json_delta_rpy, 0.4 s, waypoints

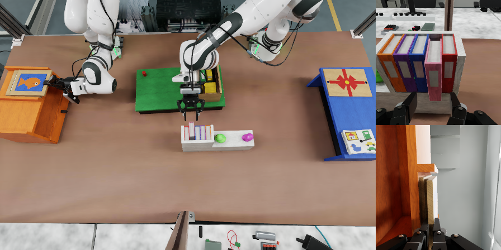R 344 -703 210, -4 -100 0, 0 0 100, 9. L 524 35 169, 84 2 -55, 3 -100 0, 52. Camera 853 32 1049, -32 -1 -95, 0 100 -1

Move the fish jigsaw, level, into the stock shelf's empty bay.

{"right": {"position": {"x": 0.0, "y": 0.0, "z": 14.0}, "rotation": {"roll": 0.3, "pitch": 0.2, "yaw": -0.1}, "grip": 0.00}, "left": {"rotation": {"roll": 0.2, "pitch": -0.8, "yaw": 0.0}, "grip": 0.13}}
